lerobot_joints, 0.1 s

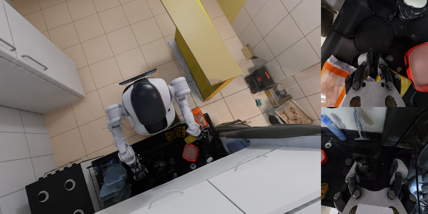R joints -82 -69 93 -127 -68 3 67, 478 -263 315, 84 12 -53, 15 -99 0, 91. L joints 87 -84 -87 -106 90 37 -65, 427 338 134, 52 34 -78, 55 -84 0, 3. Camera 273 -22 1631, -18 8 -98, 39 92 0
{"right_j1.pos": -82.4, "right_j2.pos": -68.7, "right_j3.pos": 93.1, "right_j4.pos": -127.4, "right_j5.pos": -67.6, "right_j6.pos": 3.4, "right_j7.pos": 67.2, "right_grip.pos": 76, "left_j1.pos": 86.6, "left_j2.pos": -84.2, "left_j3.pos": -86.7, "left_j4.pos": -106.5, "left_j5.pos": 90.4, "left_j6.pos": 36.8, "left_j7.pos": -65.5, "left_grip.pos": 3}

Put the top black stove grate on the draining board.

{"right_j1.pos": -82.4, "right_j2.pos": -68.7, "right_j3.pos": 93.1, "right_j4.pos": -127.4, "right_j5.pos": -67.6, "right_j6.pos": 3.4, "right_j7.pos": 67.2, "right_grip.pos": 75, "left_j1.pos": 86.7, "left_j2.pos": -84.2, "left_j3.pos": -86.7, "left_j4.pos": -107.6, "left_j5.pos": 91.4, "left_j6.pos": 36.7, "left_j7.pos": -67.0, "left_grip.pos": 30}
